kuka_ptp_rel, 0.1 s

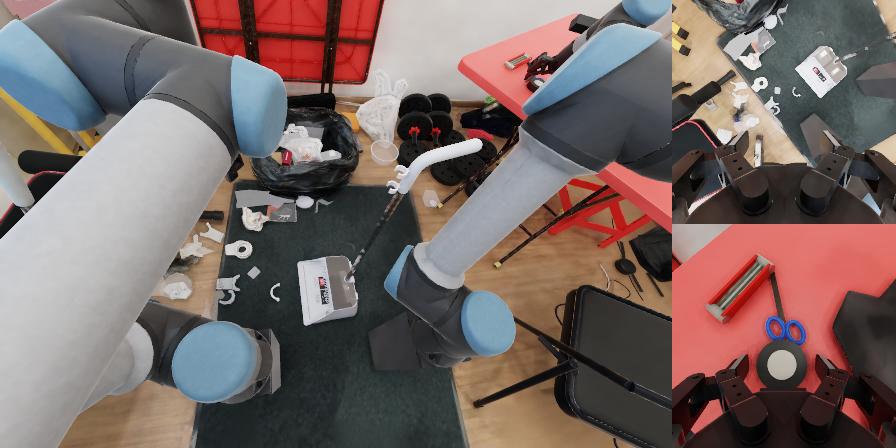R joints -227 -68 81 -131 -80 -19, 641 -665 754, 45 -21 -87, -42 -91 0, 78. L joints -204 -117 116 -89 -90 18, 328 255 759, 0 -1 -100, -66 -75 1, 85. Camera -35 126 1173, 46 -18 -87, -14 -98 13

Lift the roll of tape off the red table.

R: PTP_REL {A1 0.00, A2 -0.04, A3 0.06, A4 -0.07, A5 0.01, A6 -0.01}
R: GRIP(74.2)
